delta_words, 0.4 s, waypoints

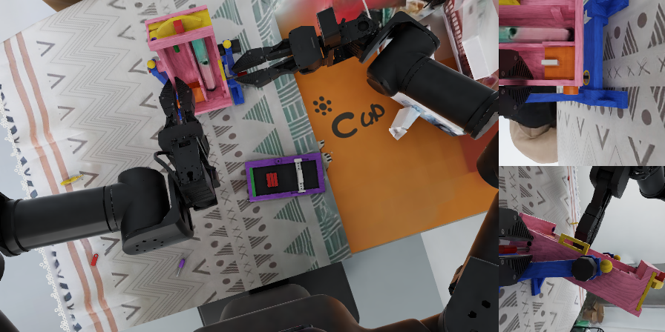R -14 708 195, -93 26 -26, -25 9 96, 18. L -145 668 158, -23 49 84, -97 0 -26, 7. Camera 808, 1 100 -1, 100 -1 0

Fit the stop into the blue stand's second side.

R right 45 up 13 away 14 tipaway 0 open 2 L tipaway 0 close 7
